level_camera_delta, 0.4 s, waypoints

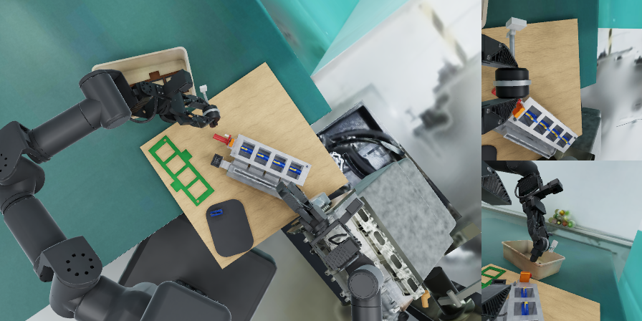R 109 1268 3, -63 23 74, 34 94 0, 100. L -100 1324 196, 68 74 -6, 28 -32 -90, 42. Camera 1532, 0 100 5, 100 0 0

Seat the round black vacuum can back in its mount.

R500500500500500500501 L504502440522545493489
